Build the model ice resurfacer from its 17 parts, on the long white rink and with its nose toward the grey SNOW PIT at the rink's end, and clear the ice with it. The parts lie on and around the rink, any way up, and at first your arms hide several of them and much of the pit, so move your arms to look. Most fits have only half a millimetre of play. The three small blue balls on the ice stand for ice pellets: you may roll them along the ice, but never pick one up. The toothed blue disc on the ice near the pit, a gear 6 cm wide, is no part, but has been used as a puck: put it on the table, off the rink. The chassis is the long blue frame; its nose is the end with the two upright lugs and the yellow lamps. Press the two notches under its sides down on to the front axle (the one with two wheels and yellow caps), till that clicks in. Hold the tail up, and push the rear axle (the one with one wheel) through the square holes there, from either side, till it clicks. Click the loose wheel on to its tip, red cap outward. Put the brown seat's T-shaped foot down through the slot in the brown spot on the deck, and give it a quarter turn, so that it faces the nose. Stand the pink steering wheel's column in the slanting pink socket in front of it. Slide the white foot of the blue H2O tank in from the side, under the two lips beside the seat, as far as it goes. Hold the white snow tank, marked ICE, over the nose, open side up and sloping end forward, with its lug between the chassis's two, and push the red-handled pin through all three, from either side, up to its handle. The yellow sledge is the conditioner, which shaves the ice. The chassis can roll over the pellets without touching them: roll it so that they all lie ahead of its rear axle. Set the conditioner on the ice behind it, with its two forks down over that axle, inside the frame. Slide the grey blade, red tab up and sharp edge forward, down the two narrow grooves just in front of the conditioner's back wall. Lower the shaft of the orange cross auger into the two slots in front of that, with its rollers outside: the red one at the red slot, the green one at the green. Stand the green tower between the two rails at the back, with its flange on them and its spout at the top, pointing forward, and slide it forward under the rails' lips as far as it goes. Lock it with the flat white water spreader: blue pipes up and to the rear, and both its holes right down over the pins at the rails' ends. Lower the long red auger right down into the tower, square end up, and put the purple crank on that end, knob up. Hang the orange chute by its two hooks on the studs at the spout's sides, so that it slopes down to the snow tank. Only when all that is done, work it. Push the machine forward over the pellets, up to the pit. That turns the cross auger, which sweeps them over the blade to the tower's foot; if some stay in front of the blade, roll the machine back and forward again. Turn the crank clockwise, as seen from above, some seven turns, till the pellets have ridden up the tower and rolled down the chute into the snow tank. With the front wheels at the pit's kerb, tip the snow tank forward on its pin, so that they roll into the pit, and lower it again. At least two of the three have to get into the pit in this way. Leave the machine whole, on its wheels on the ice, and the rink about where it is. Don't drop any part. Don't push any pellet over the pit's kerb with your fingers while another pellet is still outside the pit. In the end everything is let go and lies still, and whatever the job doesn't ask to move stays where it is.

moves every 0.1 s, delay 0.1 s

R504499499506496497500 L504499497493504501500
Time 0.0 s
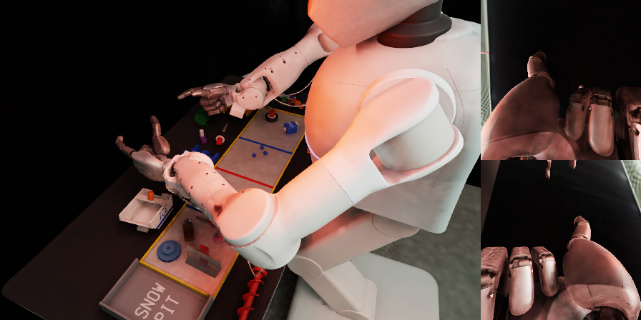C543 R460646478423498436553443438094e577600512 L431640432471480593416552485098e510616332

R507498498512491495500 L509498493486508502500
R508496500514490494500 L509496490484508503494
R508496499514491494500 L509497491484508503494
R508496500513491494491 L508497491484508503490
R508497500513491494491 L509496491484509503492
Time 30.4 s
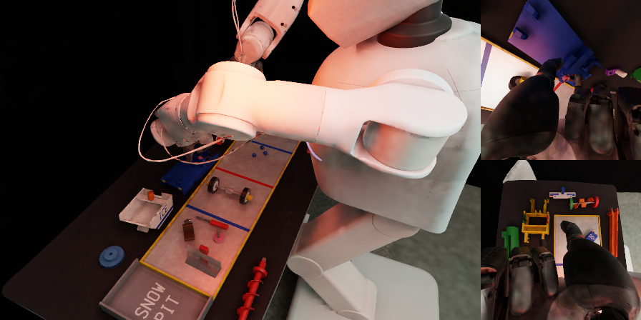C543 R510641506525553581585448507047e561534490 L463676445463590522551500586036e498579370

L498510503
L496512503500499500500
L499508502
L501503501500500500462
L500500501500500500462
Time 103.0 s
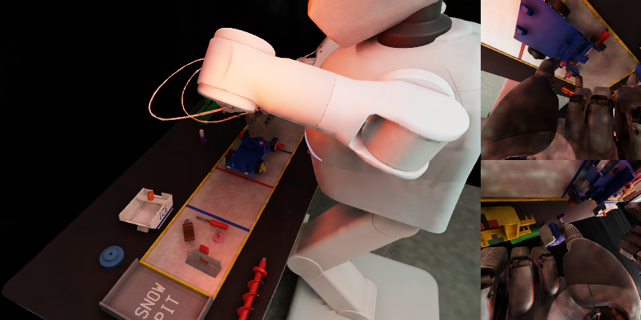C543 R514664505445577468559508420034e610577523 L514659459481596519558495581046e500565373

R465494464490496507490e474517499
R472494469491496505490e480515498
R480496477493497504490e486512498
R489498487496499502490e492508498
R496500495e497503499
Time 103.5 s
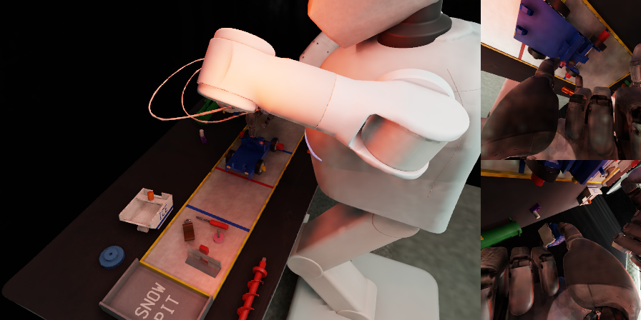C543 R498661490440565452564502423034e599584522 L514659459481596519558495581046e500565373

hold
hold
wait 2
L501500501500499499500e500501500
L503498504501498497500e500502500
L506496507502496494500e499503499
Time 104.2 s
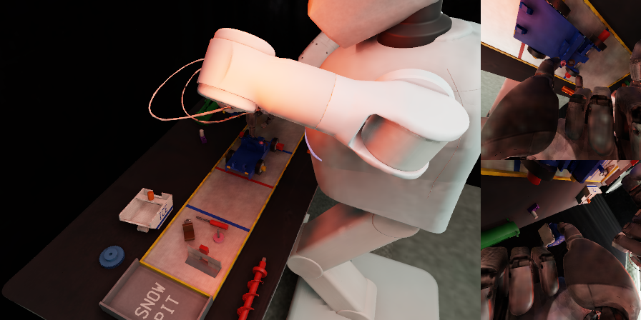C543 R498661489440565452564502423034e599584522 L515659459482596519557494582046e500565372

L509494510503494492500e499504499
L511491513505491489500e499505498
L512489515506489487500e498506497
L512487517505488485500e498508497
L512484520506486483500e498509498
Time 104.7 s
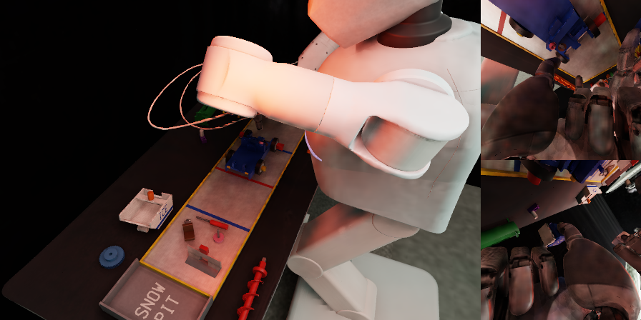C543 R498661489440565452564502423034e599584522 L520654466497597525541478589046e499567372

L509482522507484481500e498509497
L507480523506483479500e498510497
L502478523506481478500e498511496
L497477523506479477500e498512495
L492477522505478476500e498512495
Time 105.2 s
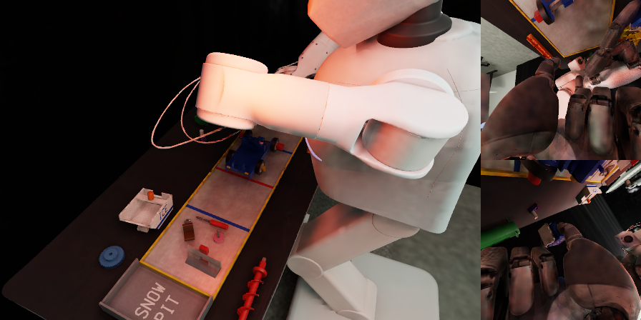C543 R498661489440565452564502423034e599584522 L523642480525587542492459591046e498573370

L488479520504478475500e498513495
L483481518503477473500e498513495
L478484516502475472500e499513495
L474488513501475473500e499514494
L472493509500476472500e499514494
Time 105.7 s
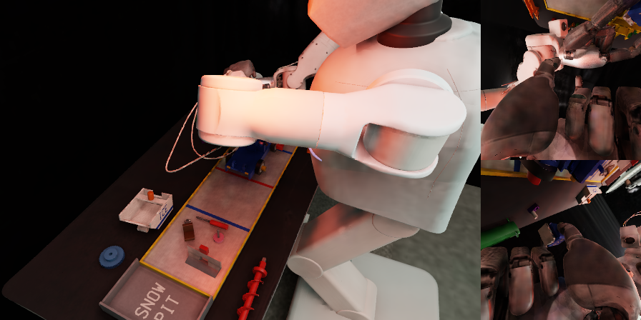C543 R498661489440565452564502423034e599584522 L513632489541567562435474572046e497580367

L470497505499476471500e500513494
L469502502498476471500e500513494
L470508499497477471500e500514494
L473513495496478471500e500513494
L477516493495479471500e501512494
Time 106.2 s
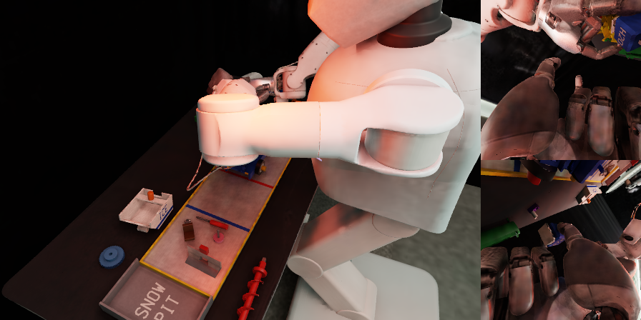C543 R498661489440565452564502423034e599584522 L496635489541547578409522535046e497587363

L481518491495481471500e501512494
L484520489495483472500e501512494
L488521489495484473500e501511494
L492521488495485474500e502511494
L496520488495487475500e502510494
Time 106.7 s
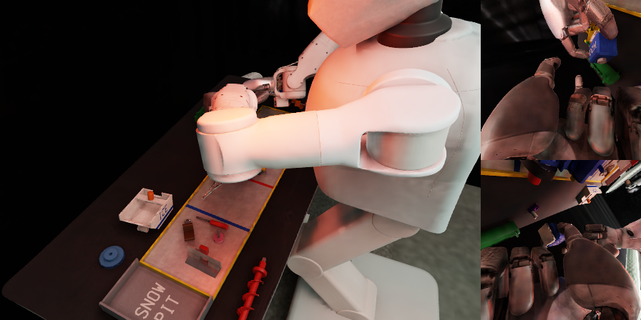C543 R498661489440565452564502423034e599584522 L489645484536534587427569503046e498593360

L499519489495488476500e502509495
L501517490495489478500e502508496
L503515491496491481500e502507496
L504513492497493484500e501506496
L504510493497494486500e501505497
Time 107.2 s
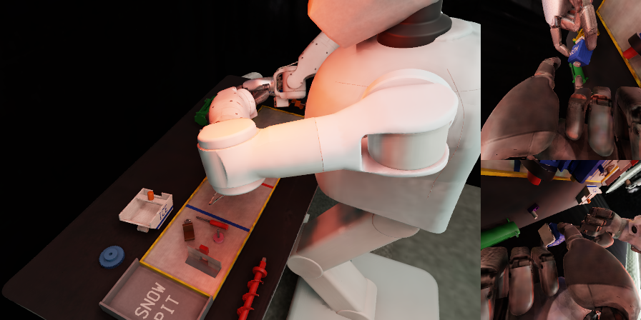C543 R498661489440565452564502423034e599584522 L490654478532528591460591486046e499597358

L503507495498496488500e501504498
L503505497498497492500e501503498
L502503498499498496500e501502499
Le500501500
hold
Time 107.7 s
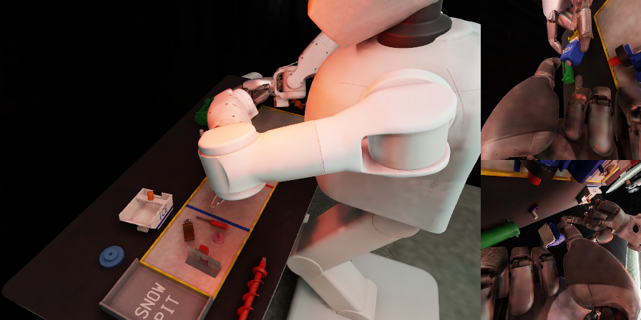C543 R498661489440565452564502423034e599584522 L491656477530527591473594481046e499599357

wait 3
L501501503
L502502506
L502502507
L502501507e499492510
L502501506e498490510
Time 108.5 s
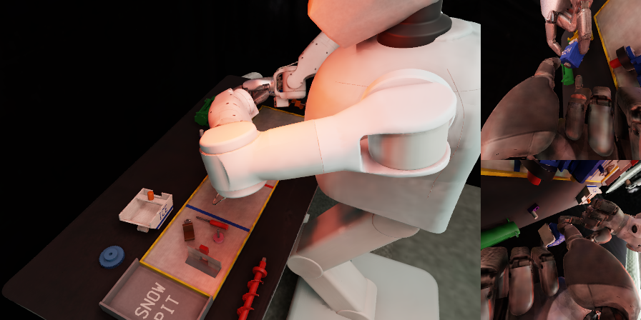C543 R498661489440565452564502423034e599584522 L492657479530527592473595481046e499599360

L501500505
L501501504500500499500
L501501504
L502501504
L501500503e499493506
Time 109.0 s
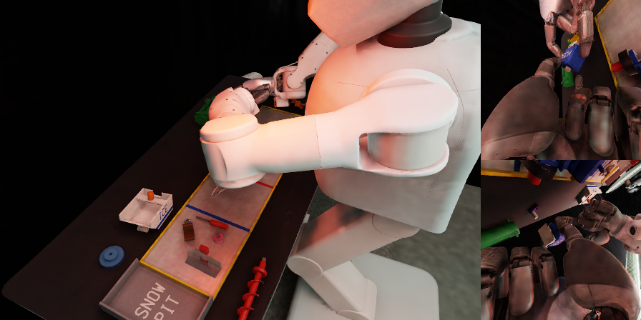C543 R498661489440565452564502423034e599584522 L492658481531526591474595482046e499597363

L501500502e499492506
L500500503
L501501504
L501501504
L501501503
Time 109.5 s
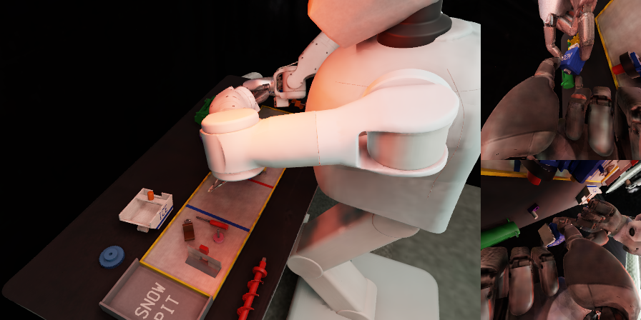C543 R498661489440565452564502423034e599584522 L493658483531526591474595482046e499595365

L501501503
L501501504e500495506
L501501504e500494507
L501500503
L501500501500501500460
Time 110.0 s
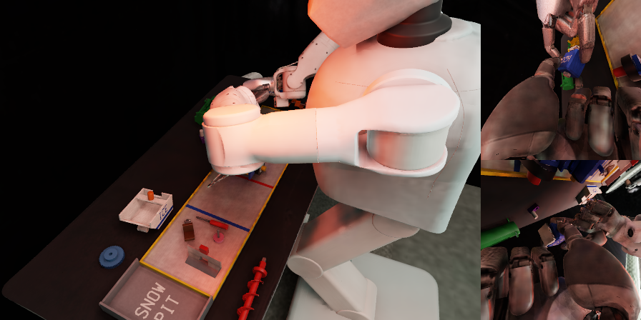C543 R498661489440565452564502423034e599584522 L494659485531526591474595482046e499594367

L500500500500501500460
L500500500500500500471
L500500500500500500471
L499500500500500500471
hold
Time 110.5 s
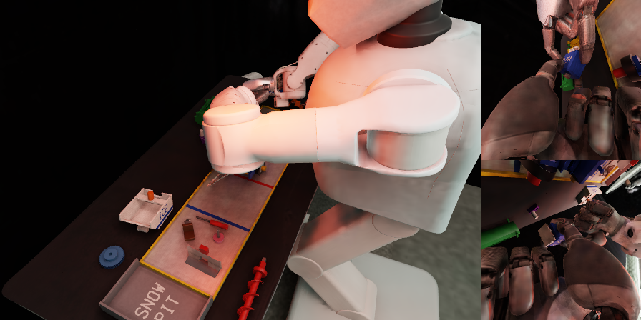C543 R498661489441565452564502423034e598584522 L494658485531526591474595482032e499594368

hold
hold
hold
R500500500500500500520
R500500500500500500520
R500500500500500501518
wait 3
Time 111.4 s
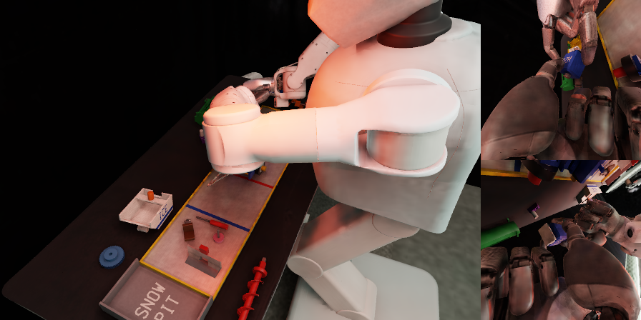C543 R498661489440564452564502423049e600584522 L494658485531526591474595482032e499594368

hold
R506493504
R512487509
R514485512
R514485512
R513476506
R513468499
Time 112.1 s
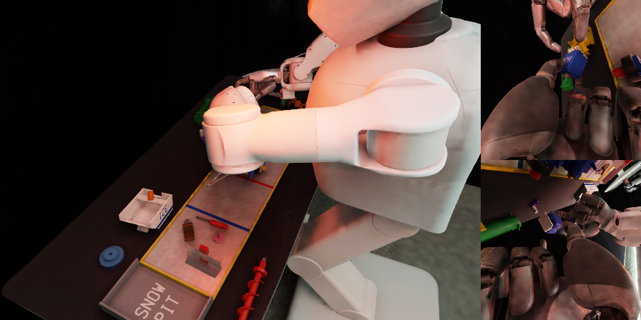C543 R504653493440564452564502423049e608580523 L494658485531526591474595482032e499594368

R507480499
R501495502
hold
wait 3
L501501500499501502490e500498501
L503502500498504507490e500495504
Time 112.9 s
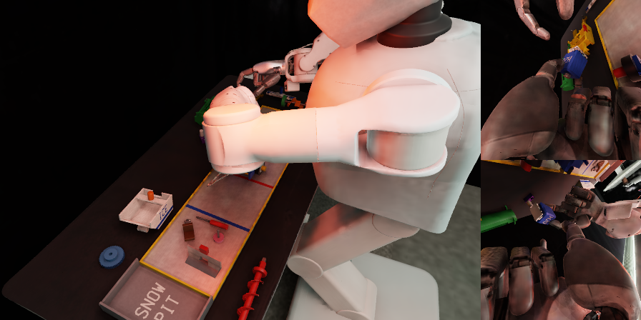C543 R507647493440564452564502423049e615577523 L493659485531527591473594481032e499593368

L506504499497508514490e500492506
L507506498496512520490e500488509
L508507498495515524490e500485511
L508508496495518528490e501483512
L507508494495521531490e502481513
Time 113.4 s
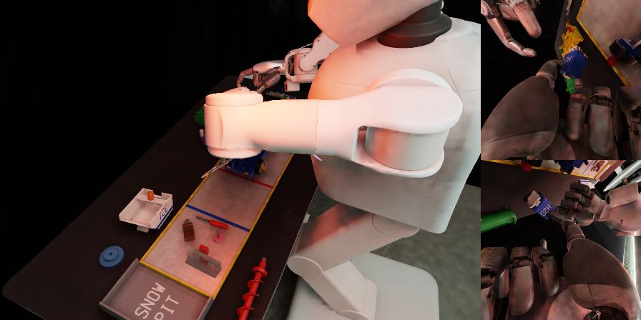C543 R507647493440564452564502423049e615577523 L497662484537545581440578485032e499588372

L506507493495522533490e502479513
L506506491495523532490e503479513
L505506489495524531490e504478512
L503506488495524529490e505479512
L503506486495522526490e505481511
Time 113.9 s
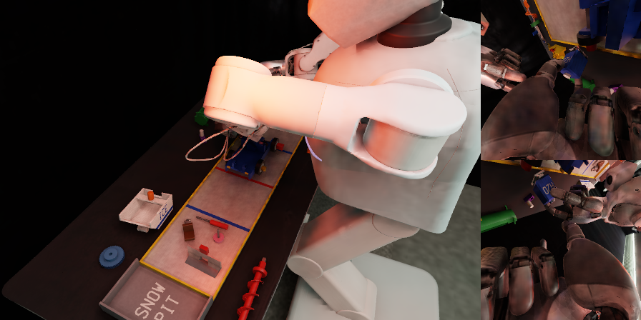C543 R507647493440564452564502423049e615577523 L500666478531576557405525519032e501577379

L502505486495520522490e505483509
L501504488496517517490e505486507
L500503491497512512490e504490505
L499502494498507508490e502494503
L499501497499503503490e501498501
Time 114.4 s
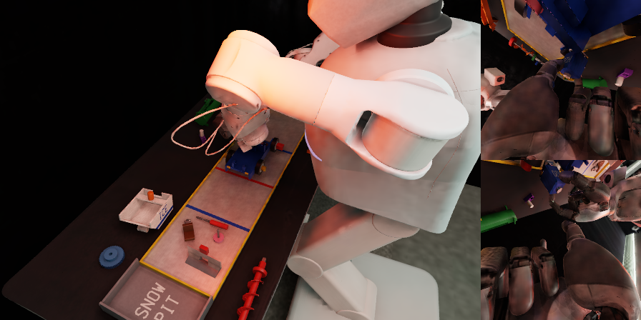C543 R507647493440564452564502423050e615577523 L501668472521587544410500543031e503570382

L500500499
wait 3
L500501499
L502501498
L502501498499499500490
L501501499e493509488
